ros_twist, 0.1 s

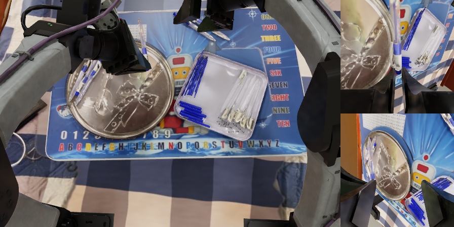R 462 -14 130, 25 70 -67, 17 -72 -68, 73. L 360 89 112, 37 -52 -77, 13 -80 59, 10. Camera 53 8 733, 30 3 -95, 4 -100 -2

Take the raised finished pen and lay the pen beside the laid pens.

right_twist: {linear: {x: 0.023, y: 0.069, z: -0.047}, angular: {x: 0.04, y: 0.05, z: -0.06}}
right_gripper: {position: 0.074}
left_twist: {linear: {x: 0.028, y: -0.067, z: 0.007}, angular: {x: -0.26, y: -0.03, z: 0.06}}
left_gripper: {position: 0.000}
